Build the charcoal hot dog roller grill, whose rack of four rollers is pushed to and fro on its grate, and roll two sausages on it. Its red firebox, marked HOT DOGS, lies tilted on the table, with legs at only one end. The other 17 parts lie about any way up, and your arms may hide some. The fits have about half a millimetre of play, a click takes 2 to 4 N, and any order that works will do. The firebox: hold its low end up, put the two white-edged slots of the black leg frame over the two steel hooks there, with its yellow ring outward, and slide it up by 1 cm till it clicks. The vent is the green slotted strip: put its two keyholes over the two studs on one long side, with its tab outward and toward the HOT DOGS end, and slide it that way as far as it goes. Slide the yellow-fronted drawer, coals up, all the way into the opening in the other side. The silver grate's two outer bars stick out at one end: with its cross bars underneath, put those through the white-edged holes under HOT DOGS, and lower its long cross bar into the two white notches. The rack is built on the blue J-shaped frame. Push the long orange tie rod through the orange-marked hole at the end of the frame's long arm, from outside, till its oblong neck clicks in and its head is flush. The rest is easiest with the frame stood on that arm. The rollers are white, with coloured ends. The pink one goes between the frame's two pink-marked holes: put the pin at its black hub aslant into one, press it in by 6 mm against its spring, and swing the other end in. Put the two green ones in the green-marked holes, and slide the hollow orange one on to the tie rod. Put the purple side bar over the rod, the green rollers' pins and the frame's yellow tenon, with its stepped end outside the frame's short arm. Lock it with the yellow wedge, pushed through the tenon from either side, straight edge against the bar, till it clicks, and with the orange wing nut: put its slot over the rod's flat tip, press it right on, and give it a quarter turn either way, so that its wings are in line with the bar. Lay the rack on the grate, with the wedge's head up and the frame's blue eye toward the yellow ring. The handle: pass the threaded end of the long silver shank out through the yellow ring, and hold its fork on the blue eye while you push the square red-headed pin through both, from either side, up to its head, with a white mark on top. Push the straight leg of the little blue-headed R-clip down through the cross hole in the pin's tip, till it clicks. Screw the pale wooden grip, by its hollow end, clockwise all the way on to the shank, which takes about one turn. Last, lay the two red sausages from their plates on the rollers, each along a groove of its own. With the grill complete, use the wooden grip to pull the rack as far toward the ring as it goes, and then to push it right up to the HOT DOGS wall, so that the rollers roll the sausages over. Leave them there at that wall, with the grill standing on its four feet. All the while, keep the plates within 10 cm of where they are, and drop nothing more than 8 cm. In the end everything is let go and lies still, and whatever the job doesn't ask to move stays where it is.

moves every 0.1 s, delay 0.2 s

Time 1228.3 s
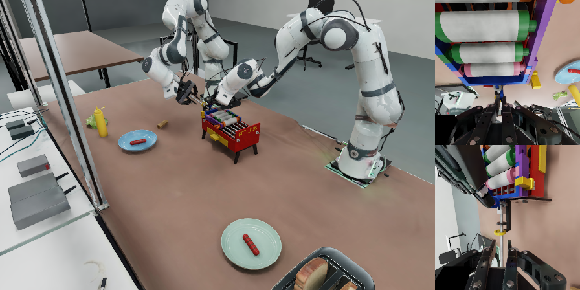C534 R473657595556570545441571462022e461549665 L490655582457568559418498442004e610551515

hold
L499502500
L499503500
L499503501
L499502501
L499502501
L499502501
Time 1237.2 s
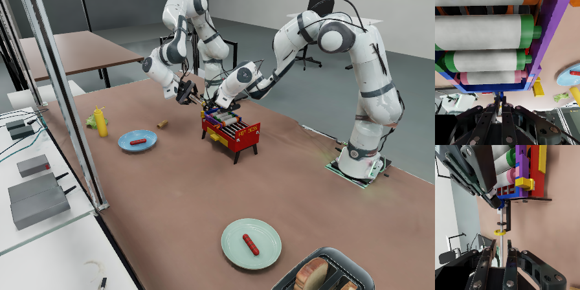C534 R473657595556570545441572462022e461549665 L490659583457568559418498442004e608553515

L500504500
L500504500
L500504499
L500504499
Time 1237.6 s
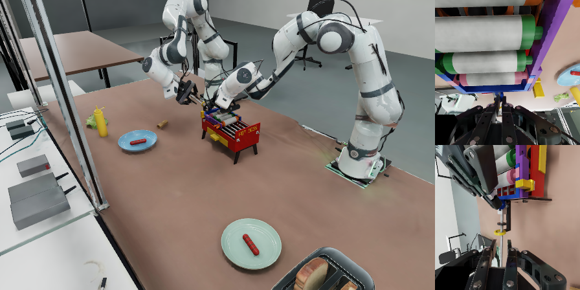C534 R473657595556570545441572462022e461549665 L490660583457568559418498442004e607553515

L500504499
L500504499
L500504499
L500504499
L500503499
L500503500
L500503500
L500503499
L501503499
L501502499
L501502499
L501502499
L501502499
L501502499
L501502499
L501502499
L501502499
L501502499
L501500499
L501499499
L501497499
L501495499
L501494499
L501493499
L501493499
L501493499
L501493499
L501493499
L501493499
L501493499
L502494499
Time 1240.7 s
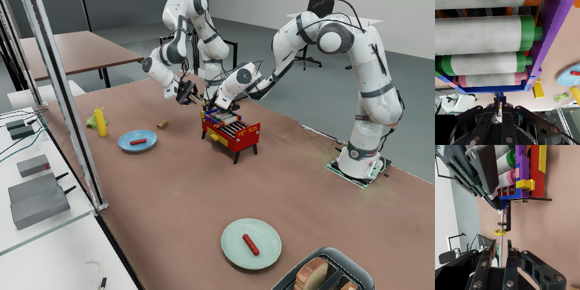C534 R473657595556570545441572462022e461549665 L489660583457568559418498443004e607554515

L502495499
L502496499
L502496499
L502496499
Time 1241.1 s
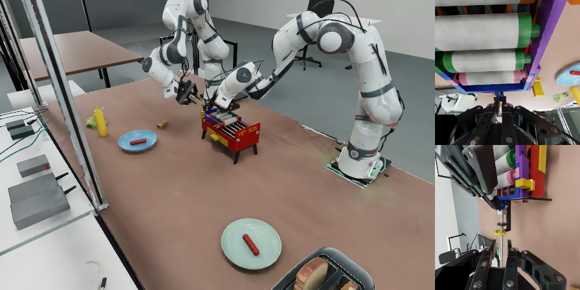C534 R473657595556570545441572462022e461549665 L489659583457568559418498442004e607553515

L503497499
L503497500
L503497500
L503497500
L503497500
L503497500
L503497499
L503497500
L503498500
L503499500
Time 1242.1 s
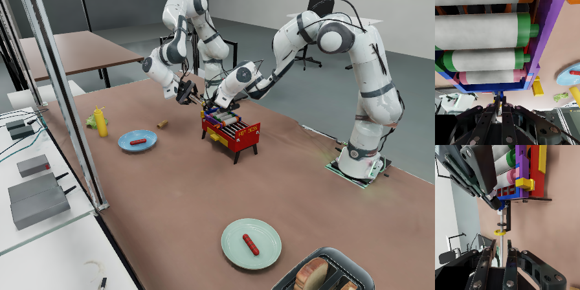C534 R473657595556570545441572462022e461549665 L489659583457568559418498442004e608553515

L503499500
L503499500
L503499500
L503499500
L502499500
L502499501
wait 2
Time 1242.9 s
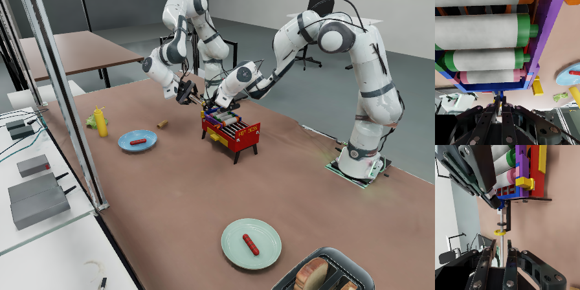C534 R473657595556570545441572462022e461549665 L490658582457568559418498442004e608553515

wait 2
L501501501
L501502501
L500502501500500500514
L500503501500500500511
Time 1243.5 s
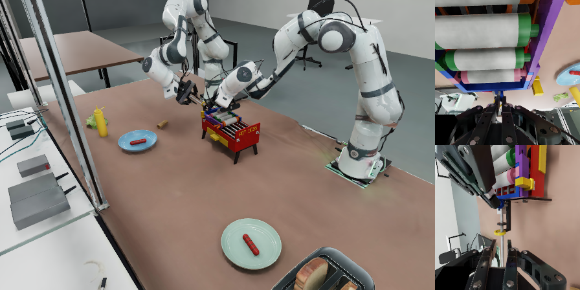C534 R473657595556570545441572462022e461549665 L490658582457568559418498442004e608553515

L500503501500500500511
L500503501
L500503500
L500503500
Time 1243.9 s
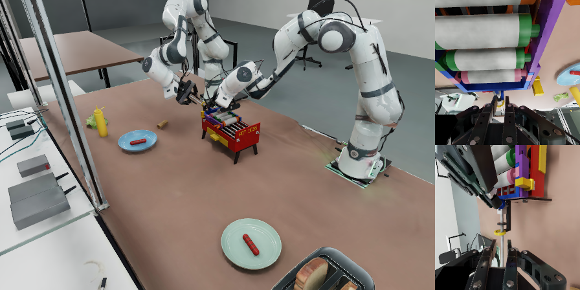C534 R473657595556570545441572462022e461549665 L490658583457568559418498442015e608553515

L500503500
L499502500
L499502500
L499502500
L499502500
L499502500
L499502500
L499502500
L499502500
L499502500
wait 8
L498499501
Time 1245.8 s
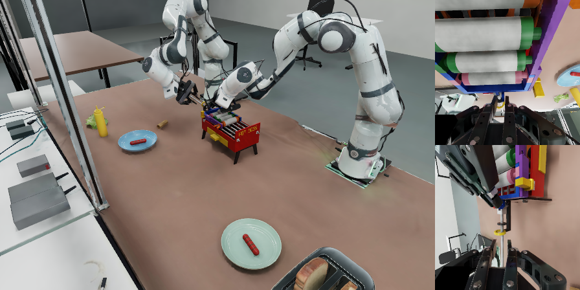C534 R473657595556570545441572462022e461549665 L490659582457568559418499442015e608553515

L498499501
L498499501
R497490497 L503491494
R493479494 L508483487
R490466492 L510470483
R488456489 L514459481501501501500
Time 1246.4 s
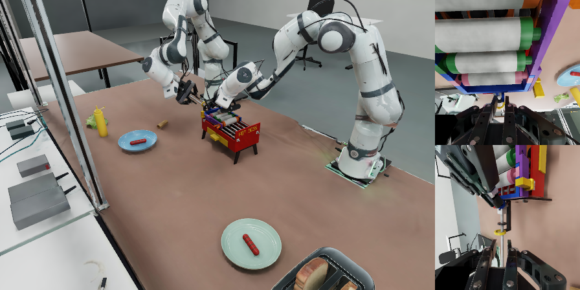C534 R473656595556570545441572462022e461549665 L490659582457568559418498442015e608552515

R487458490500503503528 L514450485502502500509
R487464493500504504528 L514446489502502499509
R489473495501505505527 L513452493501502498508
R487484499501507507515 L512453495
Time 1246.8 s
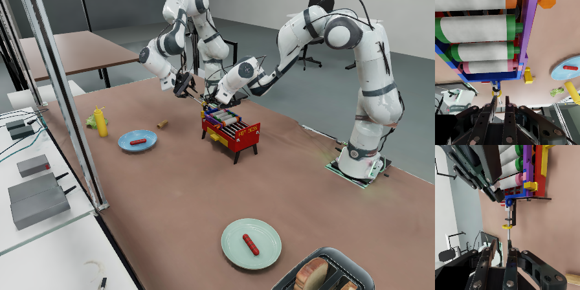C534 R470646594554571545440570461029e463547666 L489649579455566560418497443020e613549513

R484492501502508509500 L511455497500501498500
R480498504502509512500 L509453498
R483502504502507510500 L509465497500501498500
R480506506501507512500 L510464497
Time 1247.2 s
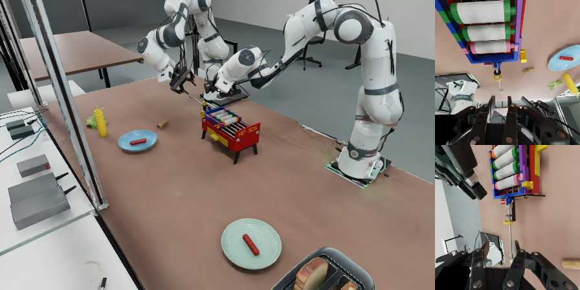C534 R466640594551575543434566464051e466545669 L489634579455565562417497444024e619544512

R477509508501508514500 L509461496499501497500
R473511509501509517500 L509456496499500497500
R478509508500508514500 L508463496499500497500
R477507509500508514500 L508460495
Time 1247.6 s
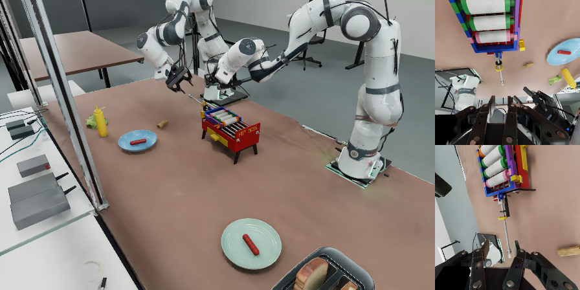C534 R461640595546579541425559469051e468543671 L490624579456564563417498444024e624542511

R475506510500509515500 L509459494498500497500
R471506511500510517500 L509454494497499497500
R465506514499512520500 L512453495495500498500
R460505517498514523500 L515455496493502499500
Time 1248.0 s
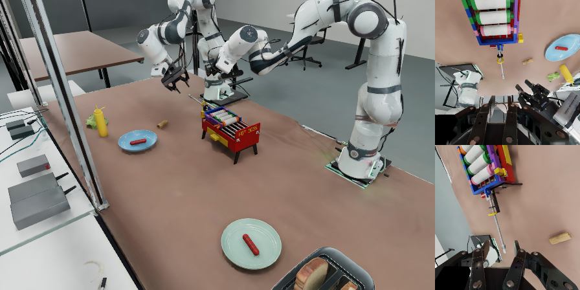C534 R455641597539584537417550475051e472540675 L491612579457565563417498445024e629539510

R457502520496516524500 L517472501489507500500
R456499522495516525500 L518488505486511501500
R456497523494517525500 L517505510484514502500
R457495524493517524500 L516515513483516503500
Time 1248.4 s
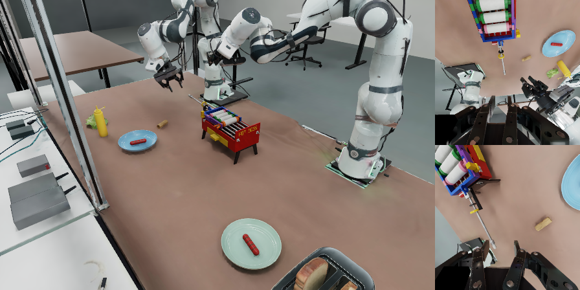C534 R444642601526592530406532486051e477537681 L495600579459569560414493449024e634537509

R460494524491518523500 L515520515482518503500
R461494524490518522500 L514523515482520504500
R464494524489518521500 L512524513482521505500
R466494524488518520500 L510524512482521505500
